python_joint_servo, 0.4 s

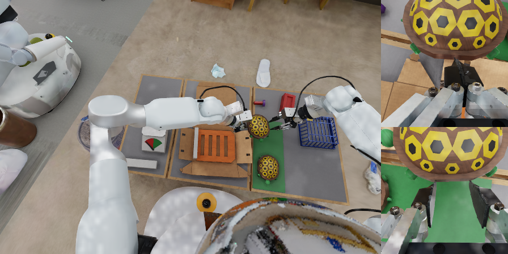R joints 16 35 -59 66 29 7 -75, 503 -271 361, -9 53 -84, 99 15 -1, 37. L joints -19 -65 73 -90 -71 30 9, 478 -153 362, 16 -64 -75, -97 -23 0, 0. Camera 129 67 1183, 36 6 -93, 14 -99 -1
right.servo_j([0.273, 0.611, -1.038, 1.156, 0.499, 0.114, -1.312])
right.gripper.move(0.037)
left.servo_j([-0.337, -1.132, 1.271, -1.572, -1.233, 0.519, 0.153])
left.gripper.move(0.000)

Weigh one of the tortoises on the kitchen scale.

right.servo_j([0.280, 0.639, -1.025, 1.312, 0.540, -0.019, -1.241])
right.gripper.move(0.036)
left.servo_j([-0.435, -1.009, 1.335, -1.663, -1.227, 0.475, 0.234])
